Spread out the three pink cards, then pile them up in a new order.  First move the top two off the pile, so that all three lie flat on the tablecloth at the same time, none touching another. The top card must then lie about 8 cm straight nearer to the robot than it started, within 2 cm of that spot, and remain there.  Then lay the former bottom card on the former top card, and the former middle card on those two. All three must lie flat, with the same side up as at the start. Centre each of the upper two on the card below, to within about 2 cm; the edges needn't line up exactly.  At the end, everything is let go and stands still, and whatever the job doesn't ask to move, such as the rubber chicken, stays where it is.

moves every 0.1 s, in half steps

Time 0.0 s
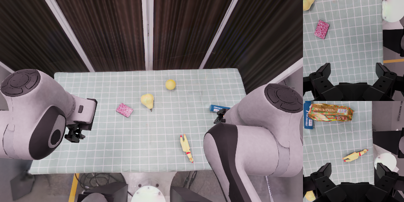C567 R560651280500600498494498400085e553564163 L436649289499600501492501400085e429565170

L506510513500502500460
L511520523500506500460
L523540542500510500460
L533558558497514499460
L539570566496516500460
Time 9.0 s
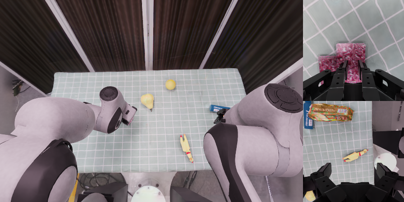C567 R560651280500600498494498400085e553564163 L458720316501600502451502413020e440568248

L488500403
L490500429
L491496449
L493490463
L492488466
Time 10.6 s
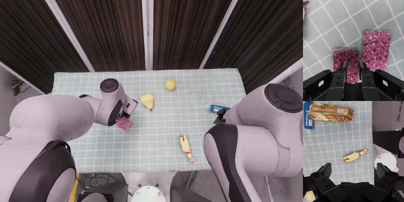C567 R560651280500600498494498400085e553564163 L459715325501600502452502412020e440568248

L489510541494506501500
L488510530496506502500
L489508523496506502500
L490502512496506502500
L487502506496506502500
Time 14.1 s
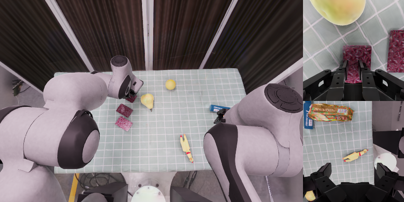C567 R560651280500600498494498400085e553564163 L465721354501600501449501414020e443584266

L522498514
L520494508
L519492506
L519484506
L519476506
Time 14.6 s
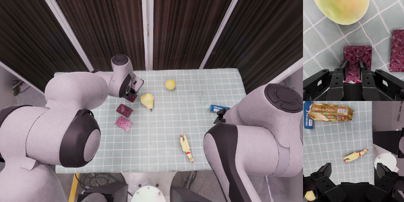C567 R560651280500600498494498400085e553564163 L465721355501600500449501414020e443584267

L509464491498498501540
L501456475498498501540
L485456447498498501540
L469456424498498501539
L459458407500498500530
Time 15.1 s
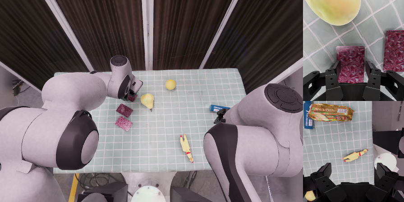C567 R560651280500600498494498400085e553564163 L463720351500600499450499414052e442582265

L453460400503498501522
L455464404504498500514
L461466412504500500506
L471466427
L481476443
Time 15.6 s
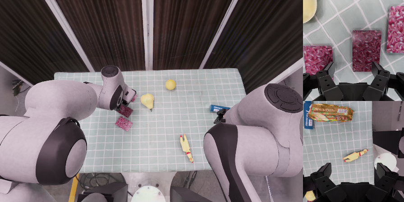C567 R560651280500600498494498400085e553564163 L455720338500600498450498413070e439576259

L488482457
L491490469
L494492474
L494490478
L497490486
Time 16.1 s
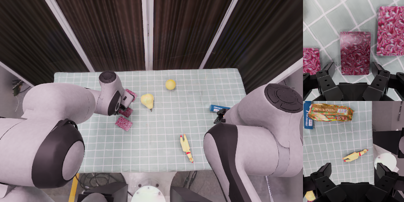C567 R560651280500600498494498400085e553564163 L454722333500600498450498413070e439575258

L499490489
L501490493
L502492495
L501492497
L501494497
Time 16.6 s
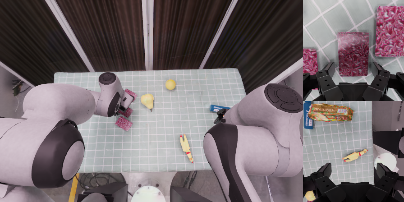C567 R560651280500600498494498400085e553564163 L453723333500600499450499413070e439575258

L501494497
L501494497
L501494497
L501494497
L501494497
L501494497
L501492497
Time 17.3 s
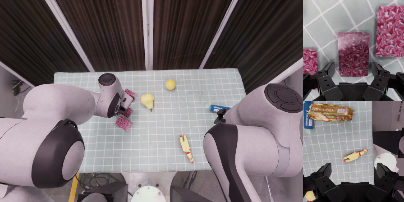C567 R560651280500600498494498400085e553564163 L453723333500600500450500413070e439575258

L501492497
L501494497
L501494497
L501494497
L501494497
L501494497
L502494499
L502496499
hold
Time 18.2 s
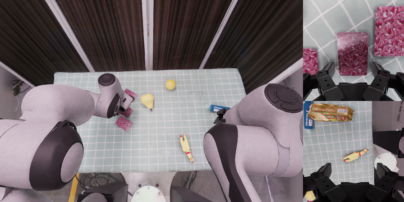C567 R560651280500600498494498400085e553564163 L453722333500600500450500414070e439574257

hold
hold
hold
hold
L502504499
L500504500
L500504500
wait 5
L501530502500498500470
L501534502500498500470
L499532503500500500474
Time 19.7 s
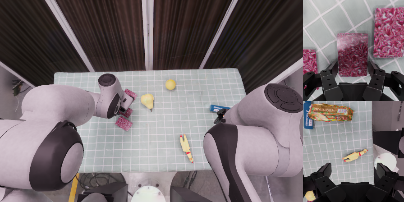C567 R560651280500600498494498400085e553564163 L453722332500600500450500413055e439574257

L501524502500500500482e502520523
L500528500500500500488
L500528500500500500488
L500500500500500500488
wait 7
L500490500
L500478500
L501466488
L499454476
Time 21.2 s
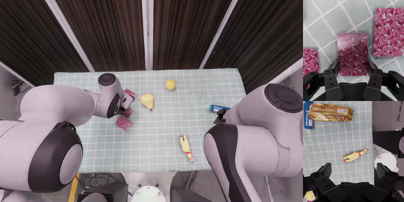C567 R560651280500600498494498400085e553564163 L453721332500600500450500413052e439573256

L502456445
L503464420
L503474425
L503484425
L504488436
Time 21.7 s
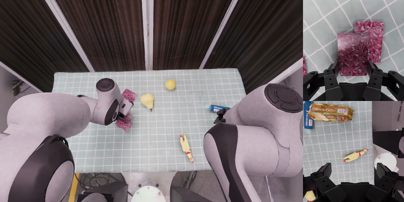C567 R560651280500600498494498400085e553564163 L453718321499600498450498413052e438569249

L506492444
L505492455
L506496466
L506498475
L506500479
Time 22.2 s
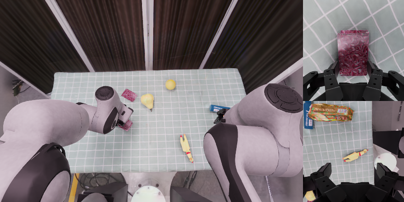C567 R560651280500600498494498400085e553564163 L453719314499600498450498413052e438567246

L507498488
L506500495
L506504499
L505504502
L505506502
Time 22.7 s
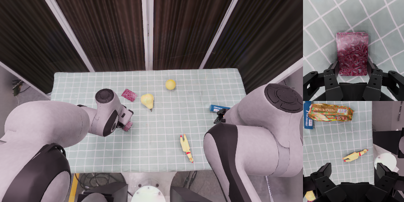C567 R560651280500600498494498400085e553564163 L453720312499600498450498413052e438567246

L506510504
L506510504
L505510506
L505508506
L505506506
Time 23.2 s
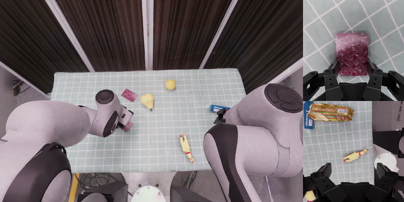C567 R560651280500600498494498400085e553564163 L453720311499600499450498413052e438567246

L505506506
L505504506
L504504505
L504504503
hold
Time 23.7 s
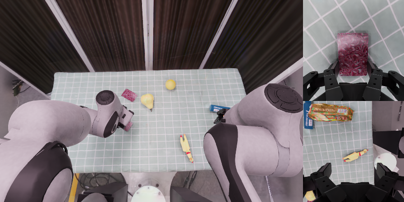C567 R560651280500600498494498400085e553564163 L454721312500600500450500413052e439567247

hold
hold
hold
hold
L498498501499500498518
L498498501499500498518
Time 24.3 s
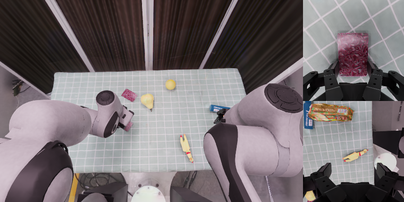C567 R560651280500600498494498400085e553564163 L454721312500600500450500413056e439568247

L498498501499500498518
L498498501499500498509
hold
hold
hold
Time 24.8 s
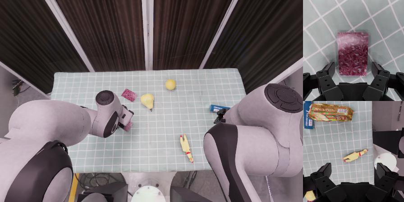C567 R560651280500600498494498400085e553564163 L454721312500600500451500413069e438568247

hold
hold
hold
hold
hold
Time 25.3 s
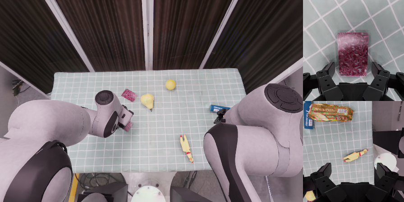C567 R560651280500600498494498400085e553564163 L454721312501600500450500413069e438568247

L500488500
L500476500
L503466514
L504458527
L510466553499502503500
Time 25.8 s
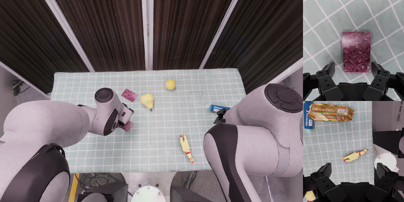C567 R560651280500600498494498400085e553564163 L455718315501600501450501413069e438567246

L515476573
L516488574498504501500
L518502582496506502500
L521512588495506503500
L518520582495504503500
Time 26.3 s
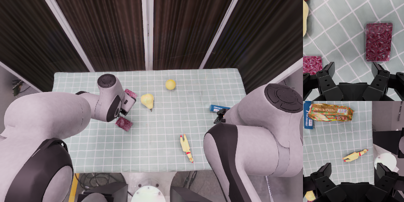C567 R560651280500600498494498400085e553564163 L458713329501600502448502414069e438569249

L519522589495504503500
L521522592496504502500
L518518587496504502500
L518520587497506504500
L517520581495506504500
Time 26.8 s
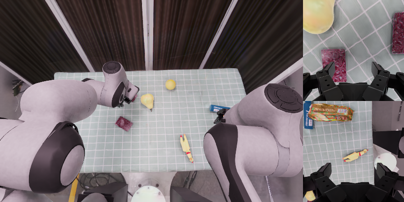C567 R560651280500600498494498400085e553564163 L461714344502600502447502416069e440575257

L514522573495504504500
L511520559497504504500
L508528547497504504500
L505532533497504504500
L503534525496502506500
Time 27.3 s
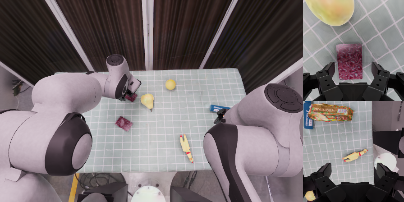C567 R560651280500600498494498400085e553564163 L463716353503600501445503416069e440580263

L502534521496502506500
L502528517498502505500
L500524513498502505500
L498522510498502505500
L499520507498502505500
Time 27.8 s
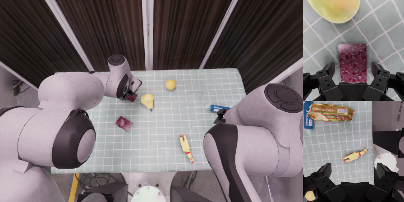C567 R560651280500600498494498400085e553564163 L464719354503600500445502416069e441583266

L498520505498502505500
L498520505498502505500
L498518505498502505500
L499516507500502504500
L497514508501502506500
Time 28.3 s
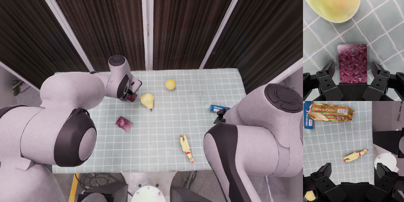C567 R560651280500600498494498400085e553564163 L464721354503600500446501416069e441584267

L497512508501502506500
L497512508501502506500
L497510508501502506500
L498510505
L497508504
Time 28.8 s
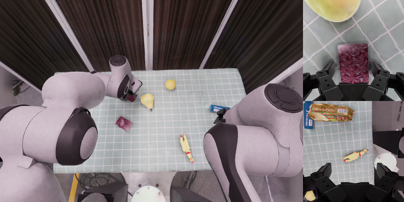C567 R560651280500600498494498400085e553564163 L464722355502600500444501417069e441585268

L496504502
hold
hold
hold
hold
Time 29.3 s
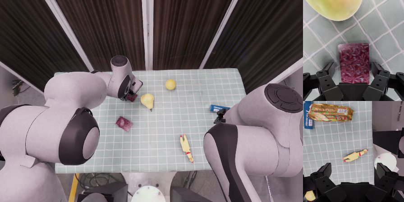C567 R560651280500600498494498400085e553564163 L464722355500600500445500417069e442585268

hold
L499500498499500498470
L501504497499500498470
L500506496499500498474
L497510490497500499483
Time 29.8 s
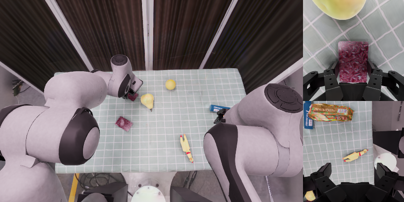C567 R560651280500600498494498400085e553564163 L464722357500600501445501417052e442585268

L496512487497500499488
L496512487497500499488
L500500500500500500488
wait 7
L500490500
L500478500496500500490
L497464484
L497452470
L492454444
